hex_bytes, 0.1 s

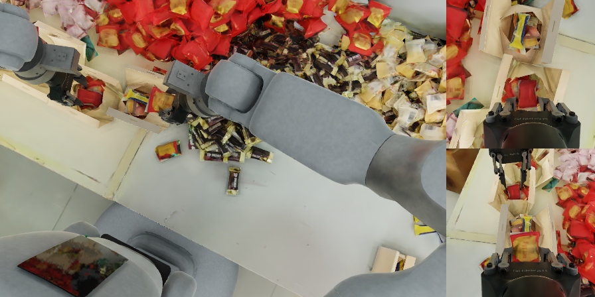R -127 846 230, -51 85 17, 32 1 95, 46. L -318 897 263, 10 99 -2, -15 -1 -99, 43. Camera 960, 0 99 15, 100 0 0

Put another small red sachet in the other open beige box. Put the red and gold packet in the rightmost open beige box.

8828068538008008009B080080080080080080085E
